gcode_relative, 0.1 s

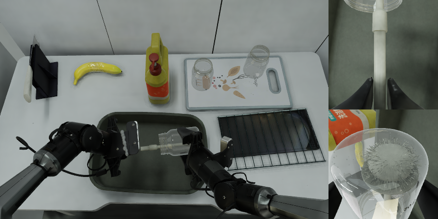R 265 -8 138, 71 49 -51, -55 -8 -83, 77. L 244 147 134, 18 -31 -93, -98 -14 -15, 15. Camera -5 0 869, 46 6 -89, 3 -100 -5

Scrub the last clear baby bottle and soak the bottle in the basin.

T1 G91 G1 X0.0 Y0.0 Z0.0 A0.0 B0.0 C0.0 S54.7
T2 G91 G1 X-0.4 Y4.1 Z-0.5 A0.0 B0.0 C0.0 S0.0
